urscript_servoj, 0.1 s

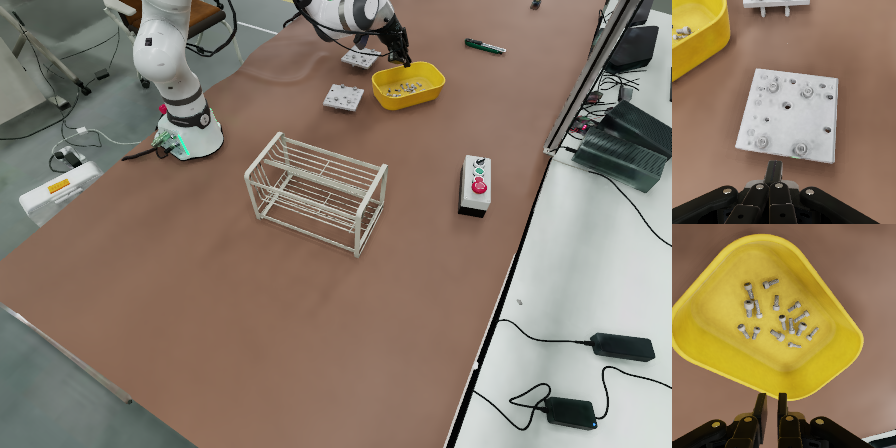R joints 35 24 8 -118 -53 173 -94, 472 -1 151, 43 35 -83, -20 94 29, 14. L joints -50 -9 -6 -164 -103 164 126, 238 222 93, 7 -52 -85, -99 -14 1, 0. Camera 861 -1133 869, -30 51 -81, 87 50 -1
servoj([0.6119, 0.4251, 0.1468, -2.0594, -0.9229, 3.0225, -1.6402]) # right
rq_move(215) # right
servoj([-0.8779, -0.1618, -0.0987, -2.8663, -1.7915, 2.8605, 2.2040]) # left
rq_move(255) # left

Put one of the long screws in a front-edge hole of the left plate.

servoj([0.7025, 0.5374, 0.0666, -1.9528, -1.0630, 3.0823, -1.6047]) # right
rq_move(214) # right
servoj([-0.8781, -0.1500, -0.1007, -2.8588, -1.8214, 2.8641, 2.2342]) # left
